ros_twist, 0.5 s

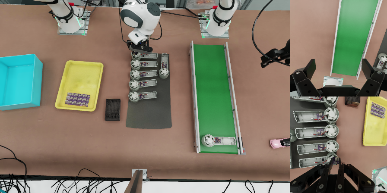R 274 -45 109, 2 -28 -96, -2 -96 28, 25. L 551 508 466, -4 5 -100, 12 -99 -6, 88. Camera 885 23 1039, -32 0 -95, -2 100 1

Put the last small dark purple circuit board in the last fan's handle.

right_twist: {linear: {x: -0.025, y: 0.065, z: -0.063}, angular: {x: 0.00, y: 0.00, z: 0.00}}
right_gripper: {position: 0.000}
left_twist: {linear: {x: 0.000, y: 0.000, z: 0.000}, angular: {x: 0.00, y: 0.00, z: 0.00}}
left_gripper: {position: 0.089}
